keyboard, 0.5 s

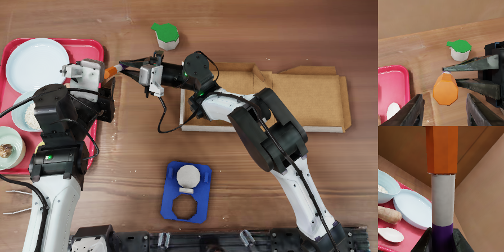R -164 742 375, -98 -10 14, 18 -61 77, 15. L -192 672 307, 21 47 86, 97 0 -24, 36. Camera 905, -1 96 29, 100 1 0

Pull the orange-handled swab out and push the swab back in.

R> x15 L> d3 f8 w10 x1
